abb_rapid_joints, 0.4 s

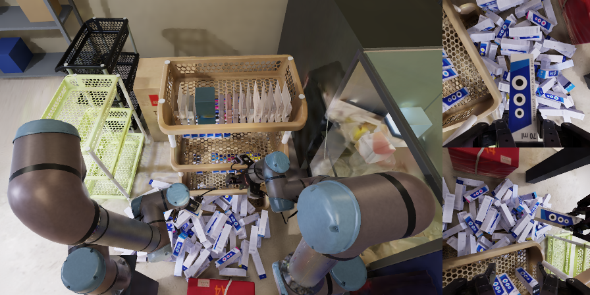R joints 100 -82 144 -165 -65 17, 352 -75 47, 15 45 -88, 2 89 46, 63. L joints 19 -76 148 -160 -73 -135, 303 163 -37, 26 13 -96, -88 43 -19, 41. Camera -114 -22 1028, 56 0 -83, -1 -100 -1
T_ROB_R: MoveAbsJ [100.1,-82.1,143.7,-165.4,-65.0,16.8], vmax, fine, tool0;
T_ROB_R: g_MoveTo 62.6;
T_ROB_L: MoveAbsJ [19.4,-76.1,148.5,-160.4,-73.3,-135.3], vmax, fine, tool0;
T_ROB_L: g_MoveTo 40.7;

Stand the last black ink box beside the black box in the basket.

T_ROB_R: g_MoveTo 62.1;
T_ROB_L: MoveAbsJ [18.6,-57.8,140.9,-182.5,-58.5,-108.8], vmax, fine, tool0;
T_ROB_L: g_MoveTo 0.5;
